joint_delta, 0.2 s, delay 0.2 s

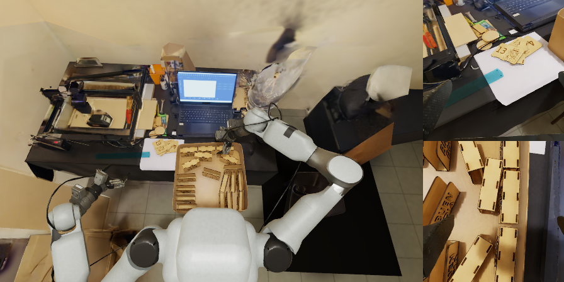R joints -127 -49 95 96 59 -27 -55, 459 -15 189, -2 49 -87, 99 14 5, 100. L joints 128 -51 -108 -122 -50 33 53, 308 446 208, 76 -32 -56, -39 -92 -1, 100. Camera 71 13 1158, 39 0 -92, 3 -100 2

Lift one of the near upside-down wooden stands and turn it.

R504318475455514510500500
